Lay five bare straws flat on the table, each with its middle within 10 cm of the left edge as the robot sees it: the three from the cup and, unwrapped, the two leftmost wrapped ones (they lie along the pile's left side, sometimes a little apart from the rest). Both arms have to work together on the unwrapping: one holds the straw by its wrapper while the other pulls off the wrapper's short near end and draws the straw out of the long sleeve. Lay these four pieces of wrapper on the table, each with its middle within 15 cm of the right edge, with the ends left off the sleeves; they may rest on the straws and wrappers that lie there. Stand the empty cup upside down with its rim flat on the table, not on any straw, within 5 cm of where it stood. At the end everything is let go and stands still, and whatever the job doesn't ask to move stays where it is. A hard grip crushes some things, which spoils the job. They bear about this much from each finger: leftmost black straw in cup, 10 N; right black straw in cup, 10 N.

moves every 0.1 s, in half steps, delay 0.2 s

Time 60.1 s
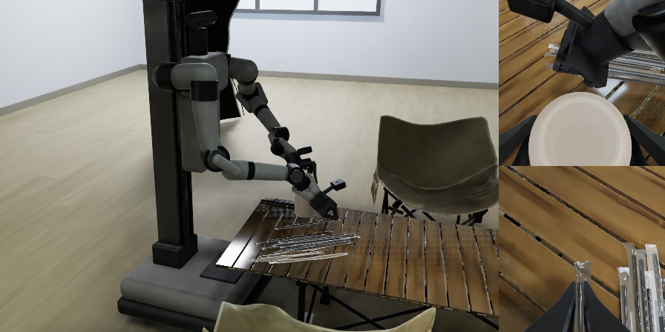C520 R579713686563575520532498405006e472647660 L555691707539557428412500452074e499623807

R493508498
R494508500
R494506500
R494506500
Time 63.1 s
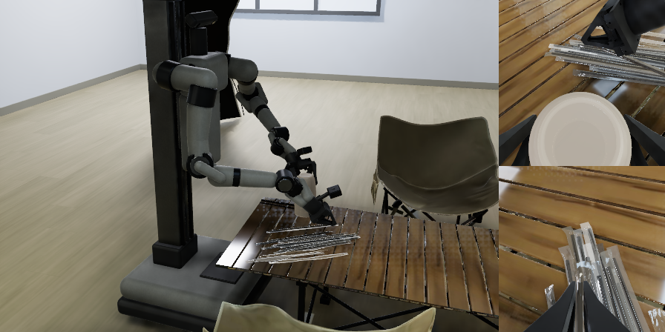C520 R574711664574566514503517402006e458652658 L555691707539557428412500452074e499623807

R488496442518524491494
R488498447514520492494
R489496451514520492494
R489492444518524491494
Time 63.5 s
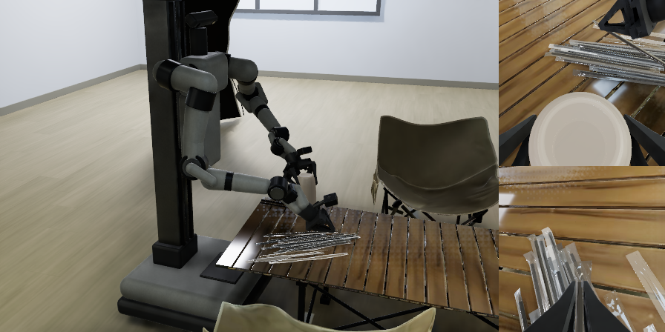C520 R571712653577563508490524403006e454653659 L555691707539557428412500452074e499623807

R490496446514520492494
R492494452514520492494
R492492445520524490494
R490494448514520492494
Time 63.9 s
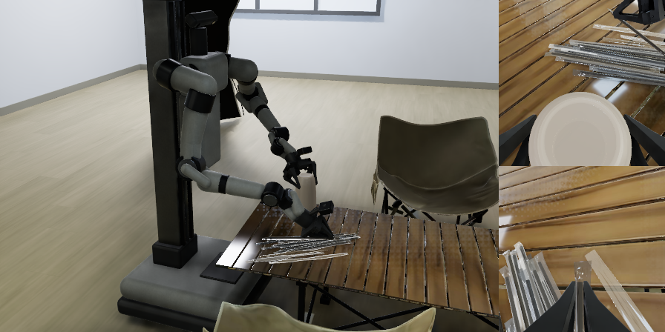C520 R569711641580559502476535409006e452654660 L555691707539557428412500452074e499623807

R490496448514520492494
R491494443517524489494
R490496446513520490494
R489500451514520492494
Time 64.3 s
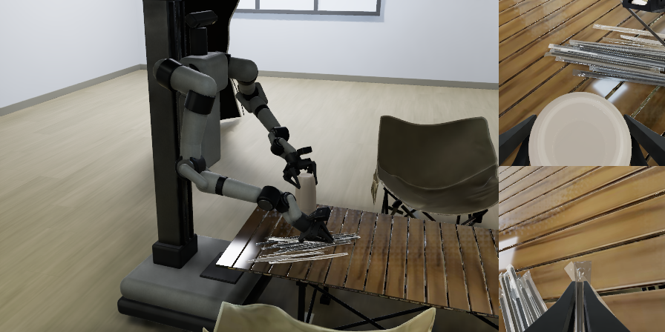C520 R567710631583556496466544417006e451655662 L555691707539557428412500452074e499623807

R488500442518524491494
R490498446514520492494
R490496446514520492494 L503502490
R492492441518524491494 L504504483
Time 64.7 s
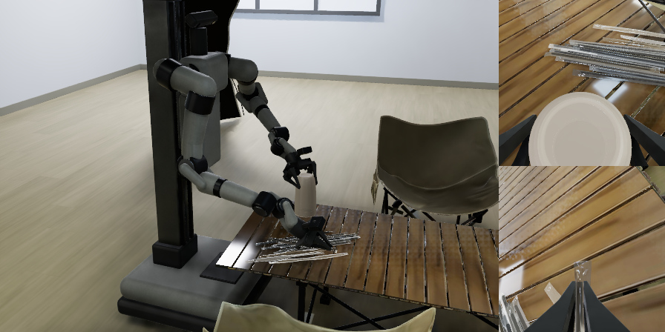C520 R563710617584553487455554429006e453656664 L555691707539557428412500452074e499624807

R494490446514520492494 L504502483
R496488446513520490494 L510508481
R492492436517526489494 L511512474
R491496443512522493494 L508510477
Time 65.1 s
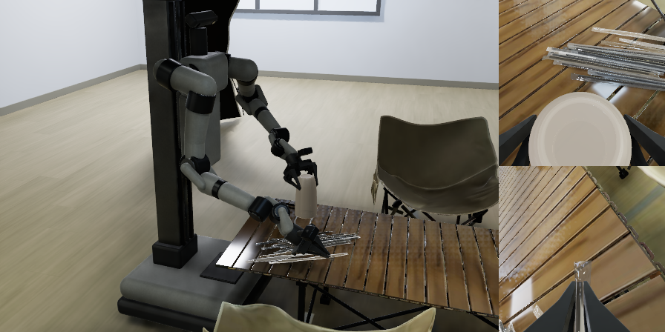C520 R561710607584550480449564443006e456655664 L556692703540557429413501452074e499626805

R495492448512520493494 L504508483
R495492448514520492494 L505510490
R490492442512522493494 L501512491
R498492467507512495494 L500508494e489516494
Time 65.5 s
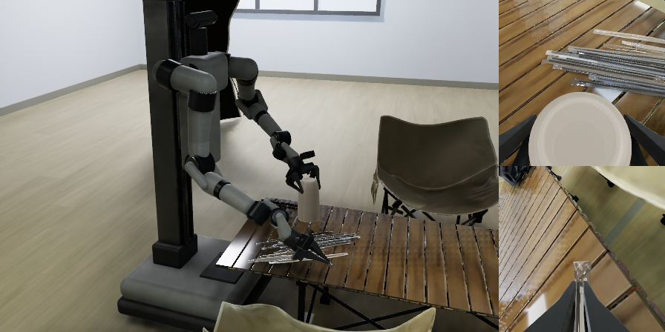C520 R559710596583549473444571458006e460654663 L557694700540557429413501451074e498630802

R499494477507510495494 L501502497e488512496
R498496473507512495494
R494496468507512497494 L495500498
R497494471505510496494
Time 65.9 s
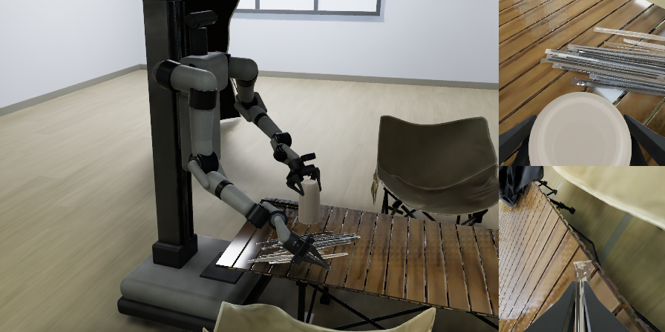C520 R557709590582549469443575466006e463652662 L558695699540558429413501452074e498632801

R499492477503508497494
R499496481503508497494
R496496480505508496494
R496496480505508496494
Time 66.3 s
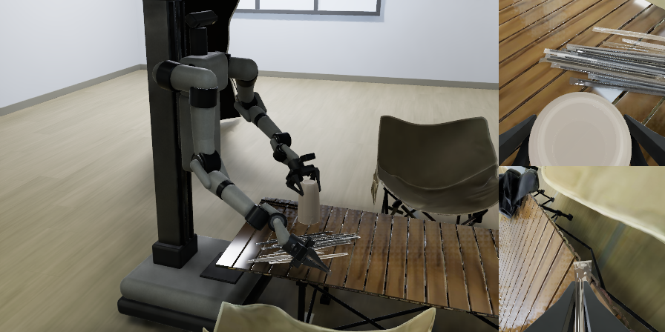C520 R557709586581549466442576471006e465651660 L557695699540557428412501452074e497632801

R497494482503508497494
R500496489 Le491508499
R500498494 Le491508499
R500498494
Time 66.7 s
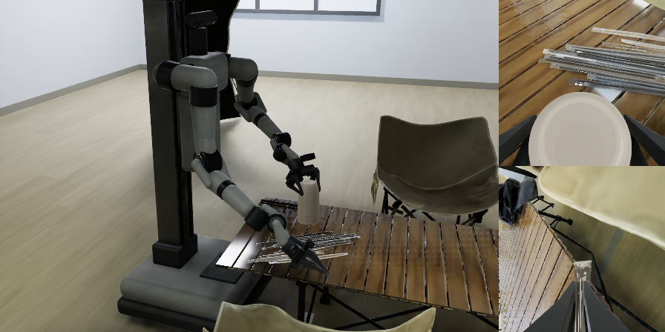C520 R556709584580548464442577475006e466651660 L558695699540557428412501452074e497632801

R500498494 L497502497
R500496494 L497502497
R500496494
R500496494
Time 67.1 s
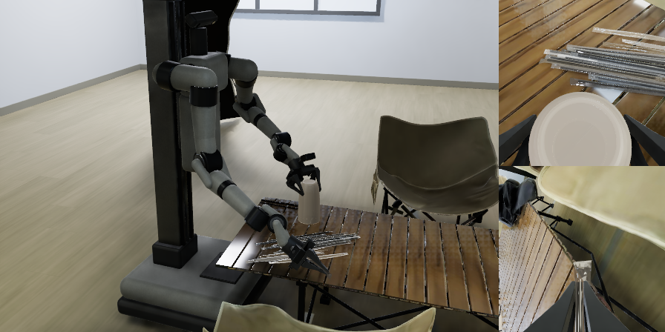C520 R556709584580548465442578475006e466650660 L558695699540557428412501452074e496633801

R500496494
R500496494
R500496494
R498496494
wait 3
